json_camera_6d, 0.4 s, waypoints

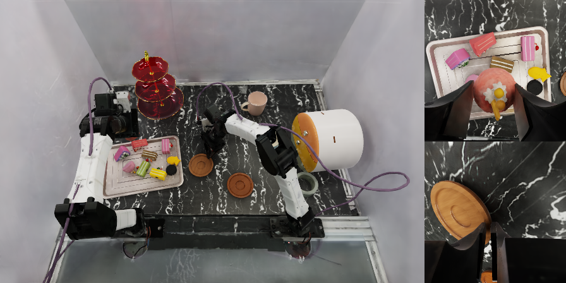R -14 58 1042, -44 50 74, 73 -28 62, 7. L -307 -38 883, 0 -14 99, 100 -7 -1, 46. Camera 953, -2 -51 -86
{"right": {"position": [-0.014, 0.058, 1.042], "rotation": [-0.519, -0.820, 0.242, 0.732, -0.279, 0.622], "gripper": 0.007}, "left": {"position": [-0.307, -0.038, 0.883], "rotation": [-0.070, -0.987, -0.143, 0.998, -0.069, -0.010], "gripper": 0.046}}

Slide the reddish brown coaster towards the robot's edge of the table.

{"right": {"position": [-0.020, 0.063, 1.003], "rotation": [-0.505, -0.844, 0.180, 0.722, -0.299, 0.624], "gripper": 0.000}, "left": {"position": [-0.297, -0.099, 0.872], "rotation": [0.002, -0.984, -0.181, 0.997, 0.015, -0.071], "gripper": 0.001}}
